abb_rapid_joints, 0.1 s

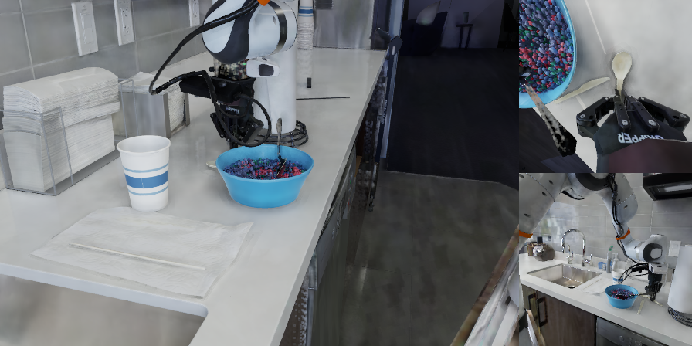R joints -8 34 -1 -107 0 143 84, 632 -97 15, 0 -1 -100, 100 -4 0, 10. Camera 0 640 380, 56 -73 -39, -79 -61 0
MoveAbsJ [-8.0,33.9,-0.6,-107.3,-0.2,142.5,83.5], vmax, fine, tool0;
g_MoveTo 9.9;

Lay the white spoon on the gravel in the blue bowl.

MoveAbsJ [-7.7,26.6,-0.9,-107.8,-0.2,135.5,83.6], vmax, fine, tool0;
g_MoveTo 0.5;
